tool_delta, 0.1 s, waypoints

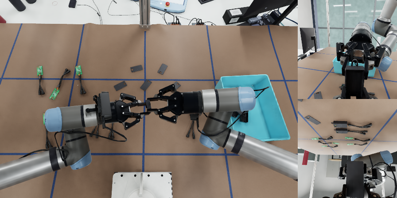R 12 534 172, -97 25 2, -1 3 -100, 37. L -6 574 170, 95 26 19, 20 0 -98, 35. Camera 796, 1 94 34, 100 -1 0

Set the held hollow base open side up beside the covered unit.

R500500499500500500515 L500500499499500500465
